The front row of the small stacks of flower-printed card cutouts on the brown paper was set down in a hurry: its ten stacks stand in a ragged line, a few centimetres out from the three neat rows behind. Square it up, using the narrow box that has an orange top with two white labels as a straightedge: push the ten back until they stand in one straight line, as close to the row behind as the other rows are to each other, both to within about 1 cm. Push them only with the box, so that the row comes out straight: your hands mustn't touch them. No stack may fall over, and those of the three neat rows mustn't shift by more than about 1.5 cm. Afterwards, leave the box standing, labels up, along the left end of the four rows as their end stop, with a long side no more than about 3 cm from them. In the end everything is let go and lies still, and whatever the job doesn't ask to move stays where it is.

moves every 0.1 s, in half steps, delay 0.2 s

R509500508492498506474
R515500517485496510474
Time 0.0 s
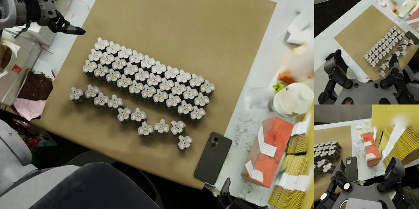C580 R566739225556527578581499442121e478716117 L447705345575559530539497408121e371710267

R529488533476492513484
R539490543467490521500
R551476551465490519500
R553476555465490519500
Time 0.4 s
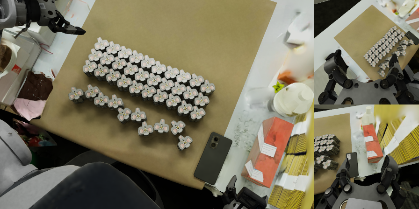C580 R568743227550543575583500445096e485721120 L447705345575559530539497408121e371710267

R553482558462490520500
R557484559461488518500
R557496562465490517500e657468593
R557510559471492514500e668426546
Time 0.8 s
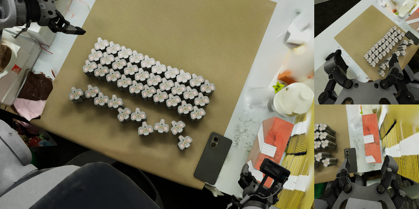C580 R576743236534572561587501450096e514731139 L447705345575559530539497408121e371710267

R545524537480494506500
R543528516489498498500
R513520510e523484502
R502506504e518486495
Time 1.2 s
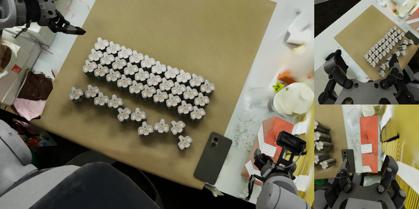C580 R585745247522586547590501456096e542722152 L447705345575559530539497408121e371710267

R506500497
hold
hold
hold
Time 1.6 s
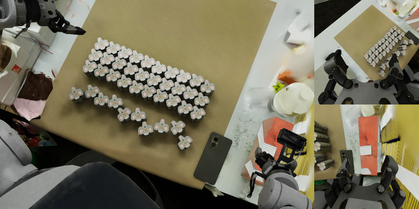C580 R587747248522586545590500456096e545720152 L447705345575559530539497408121e371710267

hold
R504516507
R509530514
R511544521e513492507
R514550526e516488509
R519554521
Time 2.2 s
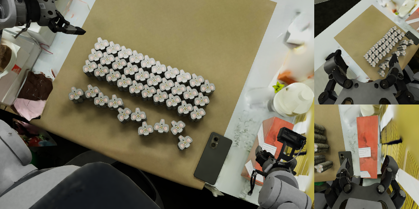C580 R588751251522586546590501456096e545720153 L447705345575559530539497408121e371710267

R516552521497502500500
R511542521
R505530518
R502514510500500500460e506494505
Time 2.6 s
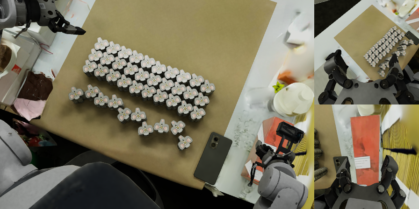C580 R592762255522587545590500456096e546719155 L447705345575559530539497408121e371710267

R499506504500500500460e508494500
R503500500500500500460
R500502500500500500460
R500502500500500500460
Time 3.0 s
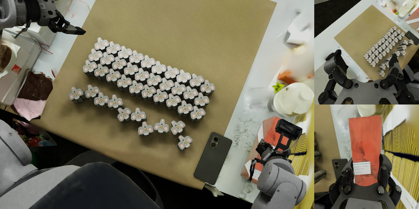C580 R592764257522587545590500455066e547719157 L447705345575559530539497408121e371710267

R500502500500500500460
R499502499500500500460
hold
hold
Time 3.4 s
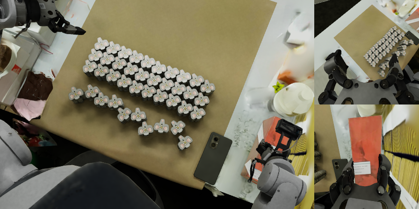C580 R592764257522587545590500455064e547719157 L447705345575559530539497408121e371710267

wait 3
R494478500
R487456502499498501490
R474446495501484499490
R469444490506474497490
R455468466504464498490e519474436
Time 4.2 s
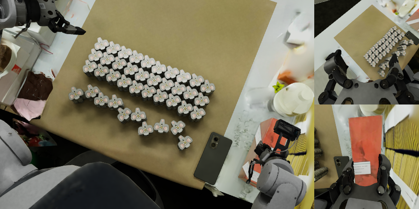C580 R589761256520588543591501458064e548718155 L447705345575559530539497408121e371710267

R446484452503454497490e519466419
R443490441500448494490
R440490441500448497490
R437488444501448499490
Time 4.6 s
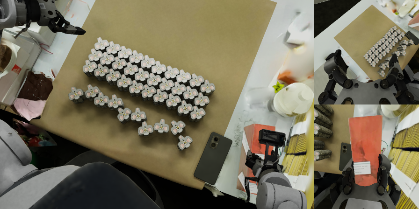C580 R578757249505587549599501487063e550714144 L447705345575559530539497408121e371710267

R439490442503448497490
R437490444503448497490
R436492442501448499490
R432490450501448499490
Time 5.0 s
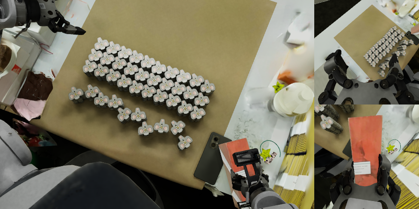C580 R563757237486587548596501526063e551707131 L447705345575559530539497408121e371710267

R428490454501448499490
R407492476503446500490
R392494492503448500490e510500515
R380492525503454500490e513522548
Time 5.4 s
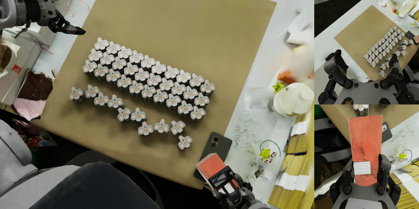C580 R548757226469587539579501561063e552702125 L447705345575559530539497408121e371710267

R380492549503460500490
R378488572506466503490
R378488580506470503490
R381492583506476503490e505534614
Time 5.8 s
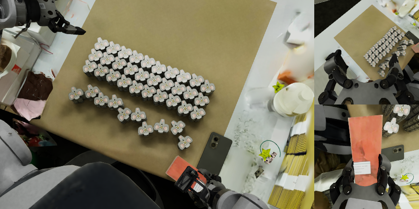C580 R525759230460588526557502582063e553706134 L447705345575559530539497408121e371710267

R382494581506478503490e502520617
R393504570504482498490
R396510564504488501490
R416508545503492503490
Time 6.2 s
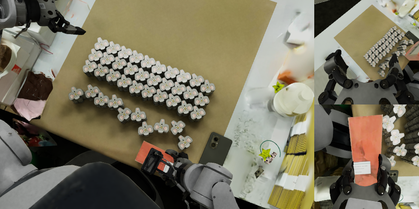C580 R502760244455587520544501590063e552714155 L447705345575559530539497408121e371710267

R441504530e503492549
R474500516e518482528
R497494509
R503492508
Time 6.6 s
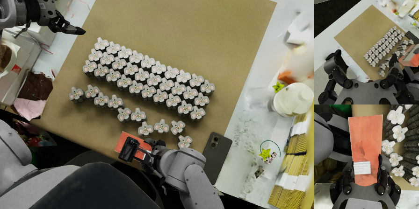C580 R487763251454587519540501592063e548718167 L447705345575559530539497408121e371710267

R500492506
R500492506
R499492504
R499494504
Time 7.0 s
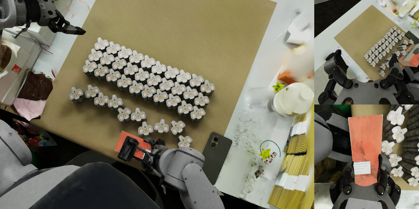C580 R487763252454587519539501592063e549717168 L447705345575559530539497408121e371710267

R497496503
hold
hold
hold
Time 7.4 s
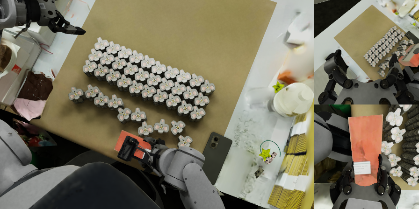C580 R487762252454587519539500592063e549717169 L447705345575559530539497408121e371710267

hold
R509500511499498499490
R518500522498498496490
R524502533
R519502535e525466537
R518502536e528462540
R527502536
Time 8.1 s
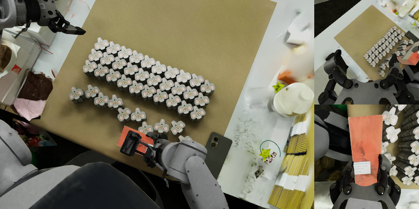C580 R489762257455587519539500592063e549715173 L447705345575559530539497408121e371710267

R524504536
R515502536
R515500536e507476534
R518500536e509472534
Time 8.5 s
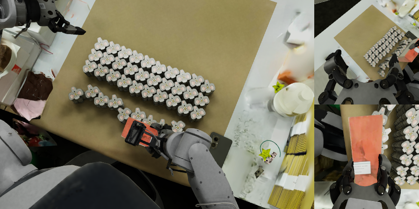C580 R493762264455588518538500592063e552710179 L447705345575559530539497408121e371710267

R524502536
R522502538
R517502532
R514500526
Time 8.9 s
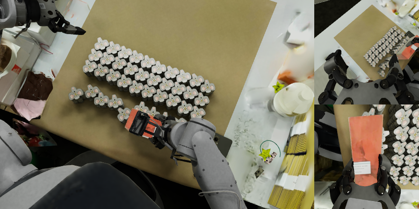C580 R496762271455587518538500592063e553707185 L447705345575559530539497408121e371710267

R510500515e506480517
R507500510e510478512
R499502480
R489504456
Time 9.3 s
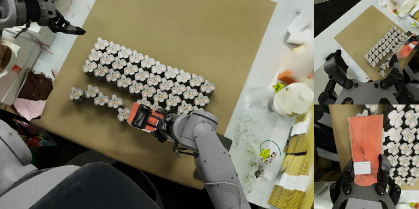C580 R497762275455587519538500592063e553705188 L447705345575559530539497408121e371710267

R467504425
R453504407
R430504437
R414506477
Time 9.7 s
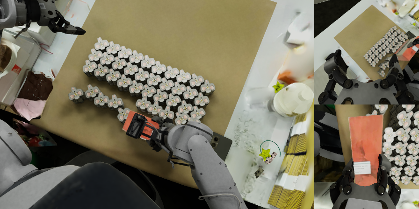C580 R492761266456587520539499592063e555705184 L447705345575559530539497408121e371710267

R392502516
R375500536
R370500548
R370500548
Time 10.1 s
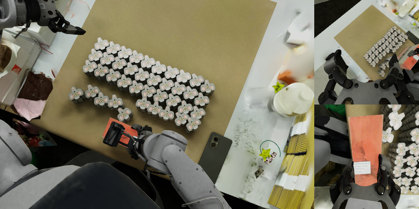C580 R474762263456588519540500592063e549710187 L447705345575559530539497408121e371710267

R373500545
R373500545
R408502551
R439500558
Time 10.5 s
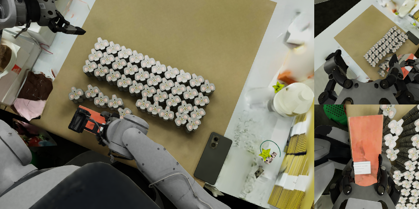C580 R450762273456588519539500592063e532711203 L447705345575559530539497408121e371710267

R483502556
R506500549
R518502545
R521502542
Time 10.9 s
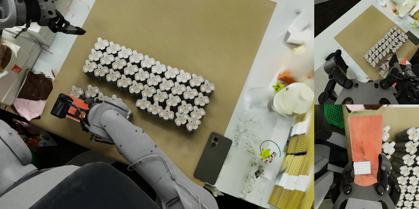C580 R439762284455587518538500592063e519709212 L447705345575559530539497408121e371710267

R520500540
R518500542
R518500539
R518500536
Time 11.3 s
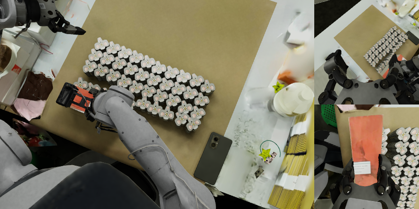C580 R442762291455587518538500592063e517706215 L447705345575559530539497408121e371710267

R512500522
R506500508
hold
hold
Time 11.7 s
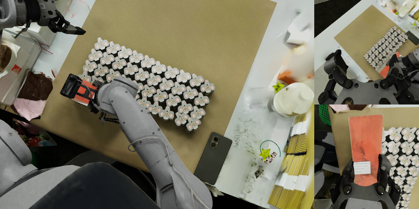C580 R445762297455587519539500592063e515702218 L447705345575559530539497408121e371710267

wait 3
R495502485
R489502471500498500490
R482504458
R480506454
R486514465
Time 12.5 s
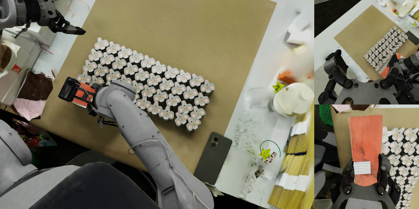C580 R444762294455588519538500592063e516704217 L447705345575559530539497408121e371710267

R494520480
R500516492
R498508496
R498506496
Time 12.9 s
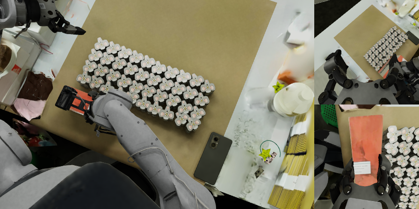C580 R442764289455587519538500593063e518707214 L447705345575559530539497408121e371710267

R500504494
R501504496
R501506496
R500504497
R500504497
R500504497
R500504497
R500504497
R500504497
R500504497
R500504497
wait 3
R501504499499500501532
R501504499499500501532
R501502499499500499527
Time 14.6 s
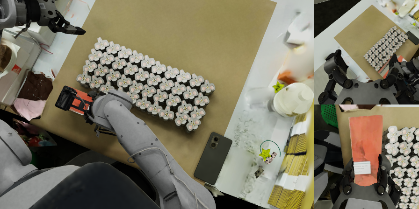C580 R441764289455587519538500593063e518707214 L447705345575559530539497408121e371710267

R503498503501500499508
R502498504
hold
hold
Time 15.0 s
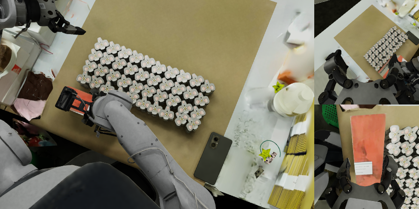C580 R441765288454587518538501593094e518707214 L447705345575559530539497408121e371710267

hold
R507476498
R513454495
R518426495 Le469472495
R525410491 Le459462494
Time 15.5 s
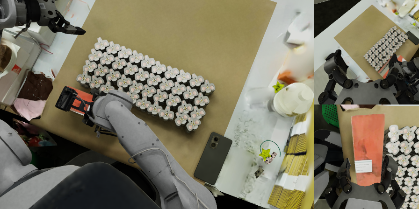C580 R442762288455588518537500593094e519707214 L447705345575559530539497408121e370709267

R550418476501506501500 L496506499
R572436461503510503500
R596466445503512503500e607488444 Le469466495
R606482437503514503500e615484427 Le462458494
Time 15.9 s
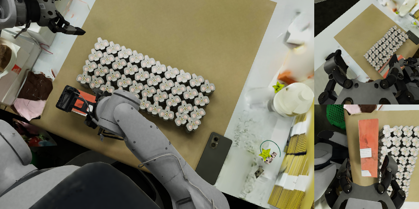C580 R449746284455587519540500592094e528704211 L446705345575560529539497408121e366706266

R618494433501516499500 L492516479499510507500
R613494430500516503500 L490524461497518509500
R613492430502516504500 L484540433495530514492
R613492430502516504500e579474382 L479552409496540519492e450440469
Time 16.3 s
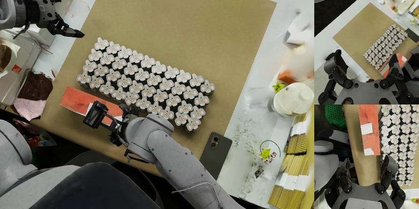C580 R470742271455586525549500587094e548703196 L446707343575561526534497406121e362701265

R611492429501516501500e569464378 L474560399496542521490e444428463
R615492430501516499500 L470566392496544524494
R611490429501516501500 L475566389499546524491
R613492430500518503500 L480564387501546523493e456408480
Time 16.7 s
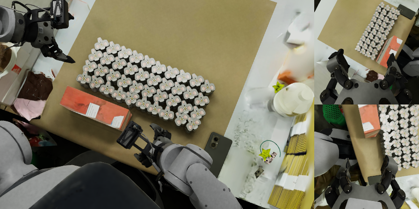C580 R491740257456584531557500582094e562699173 L440718325569572504507500400110e355692259

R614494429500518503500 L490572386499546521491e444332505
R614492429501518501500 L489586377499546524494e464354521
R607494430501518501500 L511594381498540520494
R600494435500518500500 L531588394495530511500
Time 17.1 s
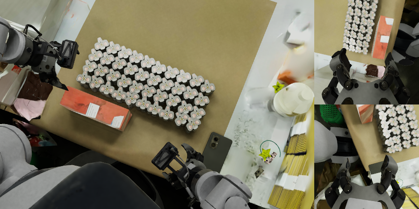C580 R513737243457583537565500576094e567691147 L437731306556582490477504403100e348677256

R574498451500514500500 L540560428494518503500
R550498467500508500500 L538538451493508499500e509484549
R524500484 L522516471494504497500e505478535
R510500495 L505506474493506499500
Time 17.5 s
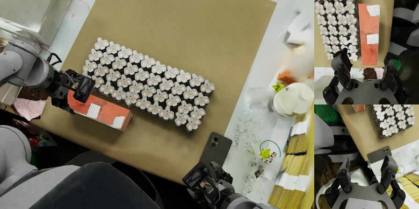C580 R529736233460582541572500569094e564681129 L440746292546587483462502408095e348672261

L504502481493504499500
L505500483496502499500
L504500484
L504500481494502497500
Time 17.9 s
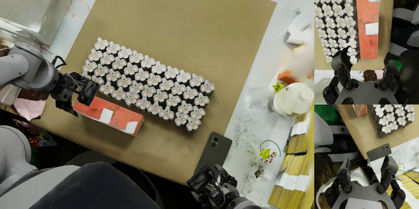C580 R532736231461582542573500568094e563680126 L443748291545587483460502408095e348670265

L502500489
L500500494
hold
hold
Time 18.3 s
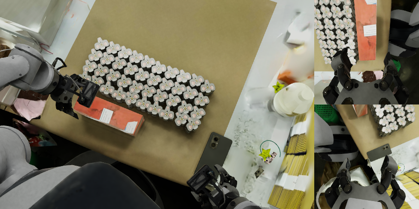C580 R532736231461582542573500568094e563680126 L443748289546587481460501408095e348669265

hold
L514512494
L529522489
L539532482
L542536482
